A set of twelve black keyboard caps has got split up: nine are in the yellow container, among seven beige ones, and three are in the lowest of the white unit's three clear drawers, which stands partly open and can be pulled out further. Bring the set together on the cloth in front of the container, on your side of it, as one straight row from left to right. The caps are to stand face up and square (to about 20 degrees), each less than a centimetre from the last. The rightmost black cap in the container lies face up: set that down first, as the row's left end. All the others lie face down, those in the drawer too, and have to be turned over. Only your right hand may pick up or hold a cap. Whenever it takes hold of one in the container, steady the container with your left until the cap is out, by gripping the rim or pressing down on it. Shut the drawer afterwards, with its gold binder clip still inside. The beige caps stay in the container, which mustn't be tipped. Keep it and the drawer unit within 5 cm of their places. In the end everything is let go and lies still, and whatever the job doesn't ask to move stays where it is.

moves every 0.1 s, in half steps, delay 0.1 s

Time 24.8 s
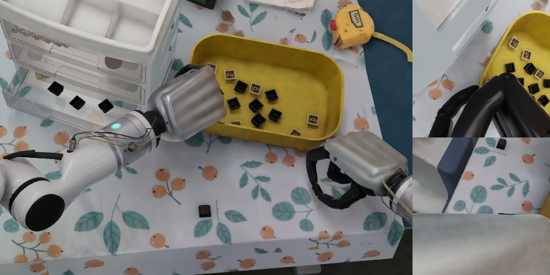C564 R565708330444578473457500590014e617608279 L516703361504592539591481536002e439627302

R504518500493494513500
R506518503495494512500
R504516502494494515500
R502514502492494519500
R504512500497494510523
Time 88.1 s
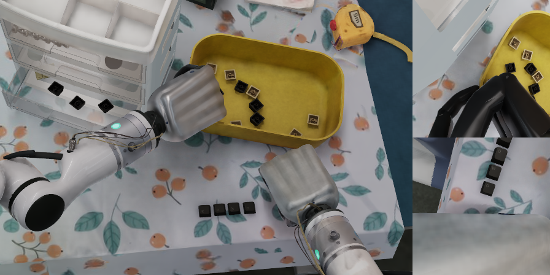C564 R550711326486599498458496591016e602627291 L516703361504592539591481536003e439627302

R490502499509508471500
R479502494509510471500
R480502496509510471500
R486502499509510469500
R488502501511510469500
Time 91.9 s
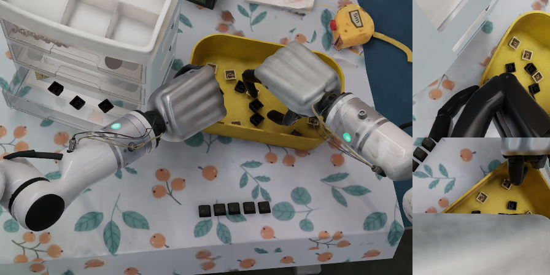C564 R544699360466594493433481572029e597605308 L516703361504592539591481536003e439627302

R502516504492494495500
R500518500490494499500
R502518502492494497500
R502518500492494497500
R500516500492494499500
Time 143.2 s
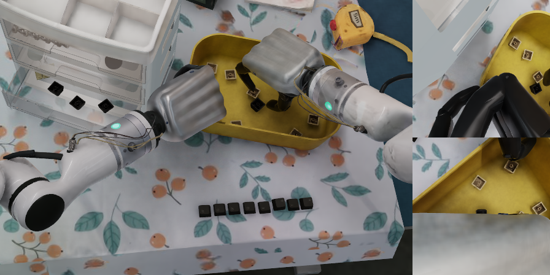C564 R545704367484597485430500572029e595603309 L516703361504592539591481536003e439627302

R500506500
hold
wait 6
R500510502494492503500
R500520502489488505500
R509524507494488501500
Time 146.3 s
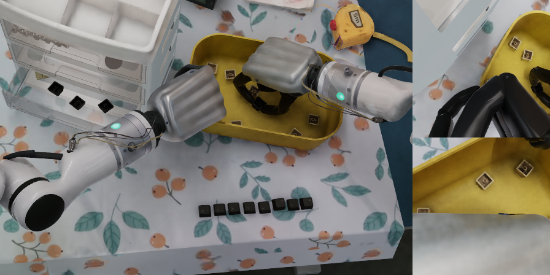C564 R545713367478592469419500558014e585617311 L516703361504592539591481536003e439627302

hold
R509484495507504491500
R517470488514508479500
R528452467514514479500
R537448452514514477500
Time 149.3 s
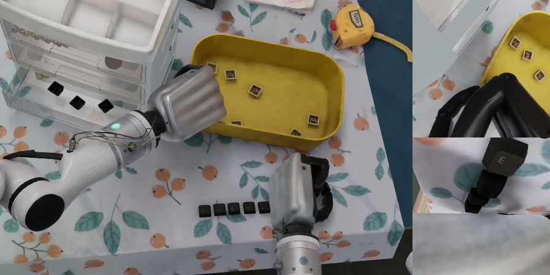C564 R570712333567569527457506590014e584647281 L516703361504592539591481536003e439627302

R502498500502502498512
R502498500502500500505
hold
hold
hold
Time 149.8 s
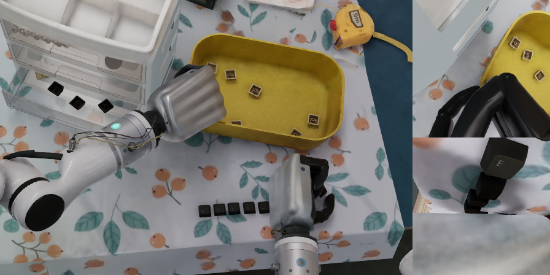C564 R570712333569567527458506591024e583648280 L516703361504592539591481536003e439627302

R498500500494500515500
R498500500491498531500
R500498502488498537500e563462509
R500498502488496537500e562458506
R502500500488498539500
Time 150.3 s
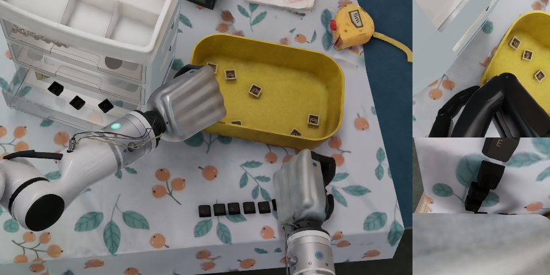C564 R570713333552582523457502590024e591643282 L516703361504592539591481536003e439627302

R504498500488498535500
R502498498488496535500
R502498498488496537500
R504500498488496535500
R504500500489496533500
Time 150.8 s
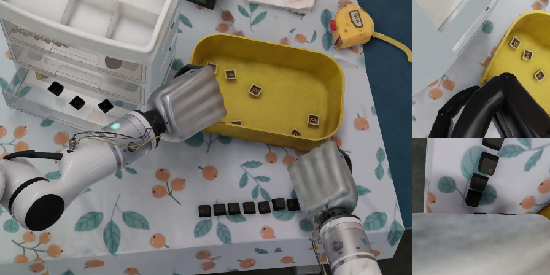C564 R569713333523596515455496589024e603632284 L516703361504592539591481536003e439627302

R504500498489496533500
R504498500488496535500
R506500501489494533500
R508500501489494531500
R508502501489496533500
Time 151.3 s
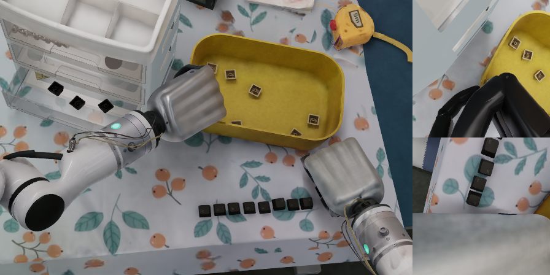C564 R568712332487599505456490589024e610621285 L516703361504592539591481536003e439627302

R508502503489496531500
R508502503491496531500
R508502503491496533500
R510502501491496531500
R508504501491496531500
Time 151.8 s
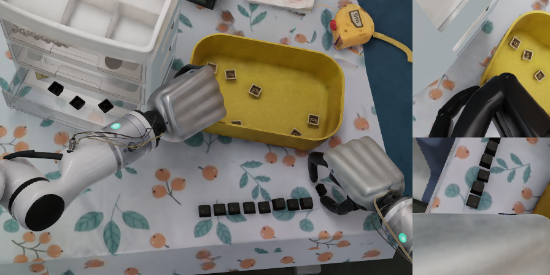C564 R568712332452587493458484590024e611618285 L516703361504592539591481536003e439627302

R506504501491496533500
R506504503491496533500
R506502503493496531500
R504504500493494531500
R504504500496496518500
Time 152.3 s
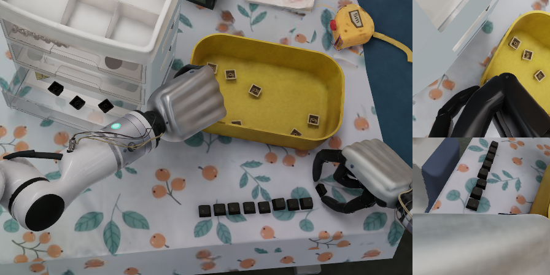C564 R568712332425564483463481591024e607627283 L516703361504592539591481536003e439627302

R504506500
hold
hold
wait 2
L500500500500500500534
L500500500500500500534
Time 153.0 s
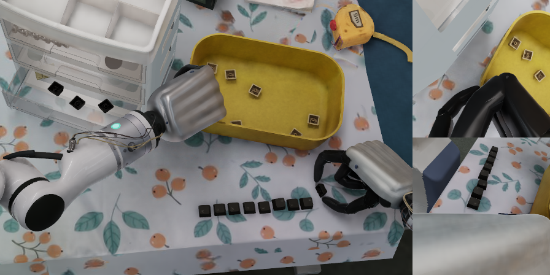C564 R569713332423561482462479590024e604632281 L516703361504592539591481536003e439627302

R498500498500500500495 L500500500500500500520
R498500498500500500495 L500500500500500500505
R500500500500500500495
R502498500500500500495
R500498500500500500495
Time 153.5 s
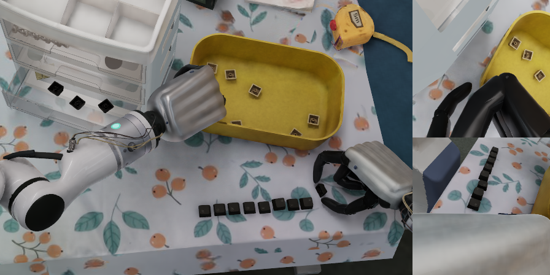C564 R568713332423561482462479590023e604632281 L516703361504592539591481536027e439627302

R500500500500500500495
R500500500500500500495
R500500500500500500495
R500500500500500500495
R500500500500500500495
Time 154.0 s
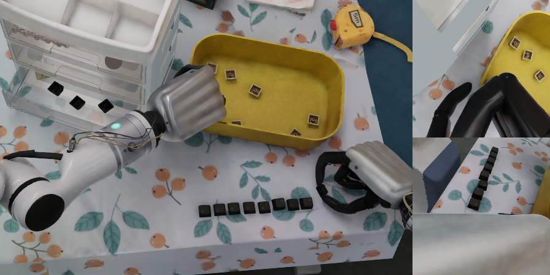C564 R568712332423561482462479590016e605631281 L516703361504592539591481536027e439626302

R500500500500500500495
R500496500503502486507 L500486502500500500514
R500492500507504475500 L500472502500500500514
R498490500505506472500 L488466479495492493540
R494490497507506473500 L477470451487486487540
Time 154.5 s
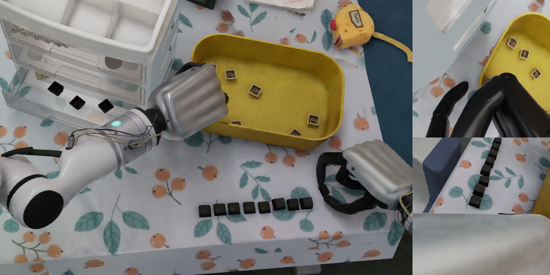C564 R569712332432572486461481590016e608625283 L516699360504592538591481536046e436625302

R492492497504504482500 L478484458487488487527
R492492497502504484500 L472490463491486489511
R498494500504504476500 L465492450489484489505
R492492495504504478500 L466496440487486489500
R491494493506504479500 L448498460489486489500
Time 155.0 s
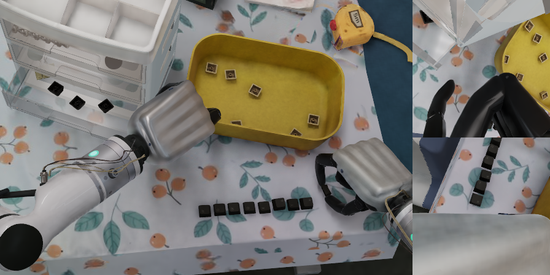C564 R569711331450586493460485590016e612617285 L510695346510595530585476548079e427625299

R493496493506506477500 L433498471487484487500
R495498493504506480500 L430498479489484489500
R493498493504504480500 L433498491491486489500
R494498495506504477500 L427498504489486489500
R491498493506504481500 L424498512491486491500
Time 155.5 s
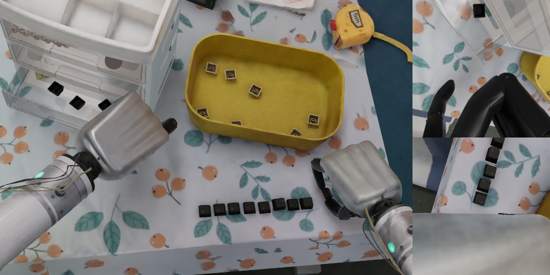C564 R569711330472596499459489591016e612617284 L495695340519596521575473560079e415625293

R490500495506506481500 L428500515491488491500
R494500495506506477500 L430502517489488489500
R490500495506504481500 L427502523491488491500
R492500497506504483500 L434504519491488493500
R496502498506504483500 L444504514491490493500
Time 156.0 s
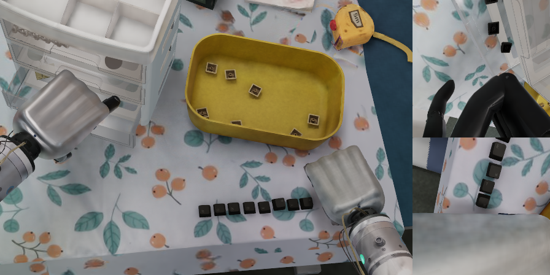C564 R569711329493600506460492591016e610622282 L478695344527595514564472571079e405618289

R494500497506504485500 L454504513493490493500
R496502498503504488500 L463504512494492495500
R496500500503504492500 L475502507496496498500
R498500500505504486500 L479504506496494498500
R498502500506504483500 L481508504495492493500
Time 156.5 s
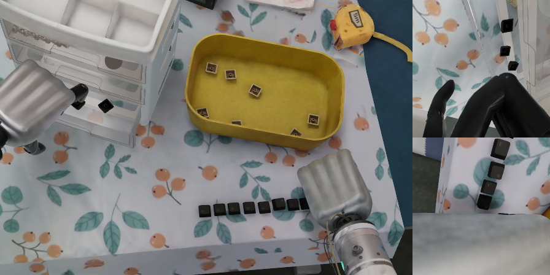C564 R569711328508599510461494592016e607628281 L469696346531594510558473577079e402615287

R496502500504504484500 L481510506493492493500
R498502502505504486500 L485508507494494495500
R498500502503502492500 L492504503496496498500
R498502500506502481500 L492502503
R500502500509504467500 L496500502
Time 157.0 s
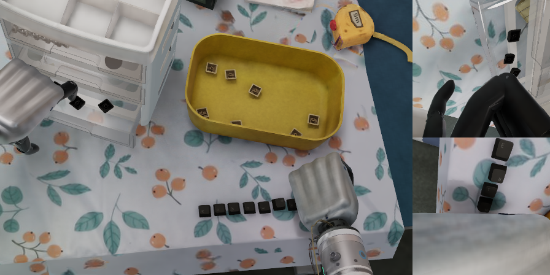C564 R569712328522597513462496592016e602635279 L466697347535593507553474581079e401615286

R492506497510506465500
R498504500512508465500
R498504500512508465500
R498504500510508463500
R498504500509506471500
